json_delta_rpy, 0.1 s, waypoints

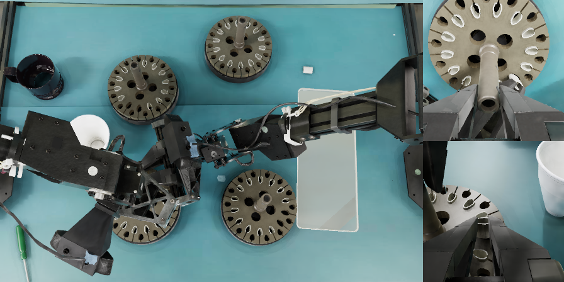R -11 132 59, -26 90 -34, 96 27 -1, 8. L -55 126 109, 1 1 -100, 44 90 1, 16. Camera -157 6 797, 28 -1 -96, 0 -100 1

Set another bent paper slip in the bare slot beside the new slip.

{"right": {"position": {"x": 1.6, "y": 0.2, "z": -0.7}, "rotation": {"roll": 0.0, "pitch": -0.5, "yaw": -0.3}, "grip": 0.00}, "left": {"position": {"x": -0.5, "y": 0.5, "z": 0.1}, "rotation": {"roll": 0.0, "pitch": 0.0, "yaw": 0.4}, "grip": 0.00}}
